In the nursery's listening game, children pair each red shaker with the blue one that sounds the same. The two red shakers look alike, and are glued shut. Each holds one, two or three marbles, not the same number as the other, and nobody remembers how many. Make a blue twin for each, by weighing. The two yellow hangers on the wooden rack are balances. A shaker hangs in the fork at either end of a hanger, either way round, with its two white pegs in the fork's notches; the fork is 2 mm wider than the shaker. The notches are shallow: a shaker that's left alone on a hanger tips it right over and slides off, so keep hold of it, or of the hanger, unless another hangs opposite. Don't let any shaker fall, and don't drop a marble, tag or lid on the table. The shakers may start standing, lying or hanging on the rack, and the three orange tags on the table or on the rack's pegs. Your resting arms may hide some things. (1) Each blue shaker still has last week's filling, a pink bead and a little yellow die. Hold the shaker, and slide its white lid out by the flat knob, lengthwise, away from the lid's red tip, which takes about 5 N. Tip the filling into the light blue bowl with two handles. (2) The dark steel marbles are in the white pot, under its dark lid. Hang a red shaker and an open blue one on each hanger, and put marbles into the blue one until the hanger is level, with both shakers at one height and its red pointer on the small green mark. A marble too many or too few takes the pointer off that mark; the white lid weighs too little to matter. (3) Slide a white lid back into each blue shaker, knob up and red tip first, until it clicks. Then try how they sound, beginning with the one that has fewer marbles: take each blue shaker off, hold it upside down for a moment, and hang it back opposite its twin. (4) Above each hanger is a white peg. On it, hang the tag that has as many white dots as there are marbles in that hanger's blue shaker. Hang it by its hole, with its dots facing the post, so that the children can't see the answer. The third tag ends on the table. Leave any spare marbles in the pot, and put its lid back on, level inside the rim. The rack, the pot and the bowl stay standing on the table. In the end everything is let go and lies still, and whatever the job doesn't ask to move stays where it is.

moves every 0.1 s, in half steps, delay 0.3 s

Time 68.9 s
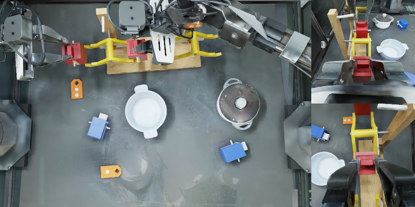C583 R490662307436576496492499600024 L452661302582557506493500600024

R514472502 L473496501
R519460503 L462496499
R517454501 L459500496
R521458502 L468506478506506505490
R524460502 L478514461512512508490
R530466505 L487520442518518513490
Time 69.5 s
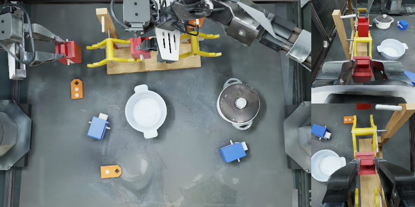C583 R493658307436577495492499600024 L448659303583556507492499600024

R533476504 L489524430521524512490
R531490497505506497490 L487530426522528514490
R528502495512512495490 L484534426521528515490
R523512473518516494490 L485538427520530514490
R519518450521514494490 L485542427517532514490
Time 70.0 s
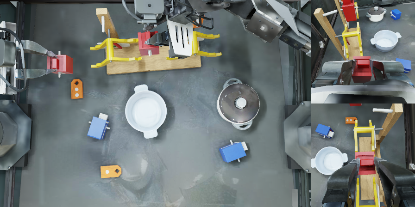C583 R499650308435576496492498600024 L444661293580560505504486599024

R511522431518510494490 L487544429514534514490
R508528426514508496490 L489546430511536515490
R505530429513506498490 L490546428507540514490
R503532429510504498490 L489546430502540513490
R501532428507500501490 L487544429498542512490
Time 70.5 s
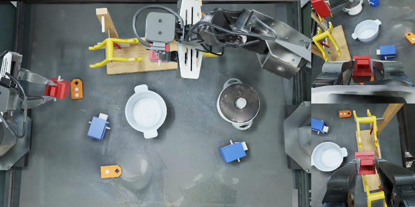C583 R504651299438578513503487599024 L441667277575566497528473592024

R500532426 L487546426496542515490
R500534429504500501490 L487544426490544515490
R500534426 L487542426487544515490
R498534425502498501490 L487540429483542514490
R501536425502496501490 L487536429480542514490
